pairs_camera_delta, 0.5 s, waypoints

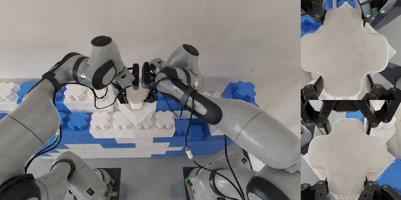R -25 -21 847, -49 45 75, -1 -86 51, 57. L -121 -21 845, 12 50 86, 2 86 -51, 78. Camera 2019, 2 -51 -86

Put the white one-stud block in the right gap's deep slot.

R: position x=+0 y=+0 z=+0 rotation rx=+0.0 ry=+0.1 rz=-0.1 grip=-40 | L: position x=+3 y=-2 z=+0 rotation rx=+0.4 ry=+0.0 rz=-0.1 grip=+1
